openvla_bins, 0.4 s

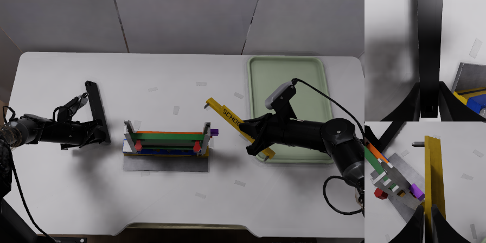R 153 9 759, -67 -12 73, 65 -57 50, 6. L -250 47 945, 55 14 82, 78 -44 -45, 16. Camera 929, 1 -37 -93

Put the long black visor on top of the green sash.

128 128 128 128 128 128 0 128 127 128 128 128 127 125
